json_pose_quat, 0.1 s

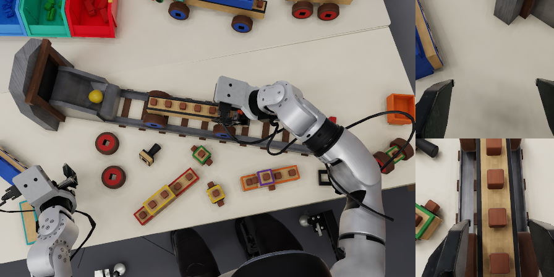R 368 0 94, 23 67 -71, 94 -33 -1, 43. L 293 362 76, 74 27 -62, 37 -93 4, 59. Camera 138 62 822, 23 -4 -97, -17 -98 0
{"right": {"position": [0.368, 0.000, 0.094], "rotation": [0.224, -0.755, -0.533, -0.310], "gripper": 0.043}, "left": {"position": [0.293, 0.362, 0.076], "rotation": [0.064, -0.882, -0.178, -0.431], "gripper": 0.059}}

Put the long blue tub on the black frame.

{"right": {"position": [0.369, 0.000, 0.094], "rotation": [0.223, -0.754, -0.533, -0.311]}, "left": {"position": [0.284, 0.391, 0.069], "rotation": [0.102, -0.875, -0.259, -0.395], "gripper": 0.058}}
